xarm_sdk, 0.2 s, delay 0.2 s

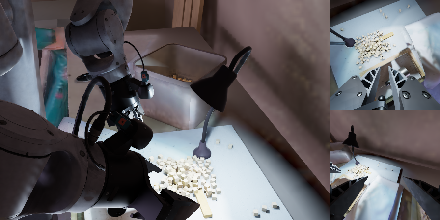R 251 -389 286, 75 34 -57, 40 -92 -1, 82. L 248 -61 132, 30 -20 -93, -46 -88 5, 18. Camera 151 -793 655, 18 84 -51, 98 -21 0
right.set_servo_cartesian([250.9, -388.6, 285.6, -178.6, -55.4, 22.4])
right.set_gripper_position(844)
left.set_servo_cartesian([248.3, -61.1, 131.6, 177.2, -20.8, -26.7])
left.set_gripper_position(181)

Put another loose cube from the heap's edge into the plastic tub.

left.set_servo_cartesian([256.9, -72.0, 122.6, 177.5, -20.6, -26.4])
left.set_gripper_position(177)
